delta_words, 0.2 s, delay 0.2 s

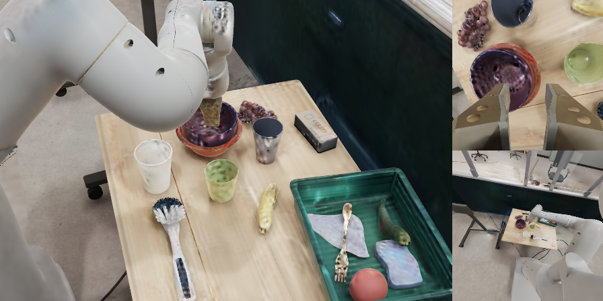R -29 791 981, 5 97 25, -8 26 -96, 42. Camera 971, 0 68 73, 100 0 0

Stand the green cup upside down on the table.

R right 12 up 12 near 59 tipaway 21 cw 22 tipleft 9 open 22
